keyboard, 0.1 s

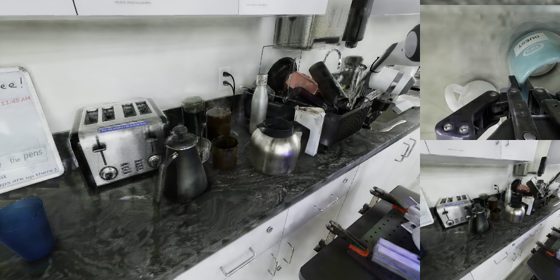R 830 505 989, -10 98 14, -86 -1 -52, 10. Camera 583, -1 50 87, 100 3 0

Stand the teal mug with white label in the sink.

> f2 x9
